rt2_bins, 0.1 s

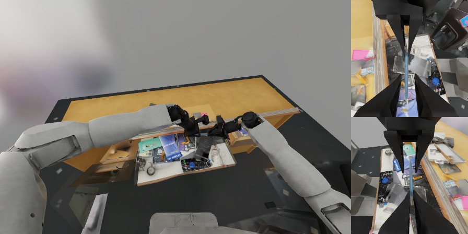R 521 -133 136, 0 82 -57, 100 0 0, 7. L 518 -67 144, -1 -62 -79, -100 1 0, 29. Base. Camera 160 59 727, 63 0 -77, 0 -100 0

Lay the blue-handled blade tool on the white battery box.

0 128 128 128 128 128 128 255 128 128 128 128 128 128 188 128 128 128
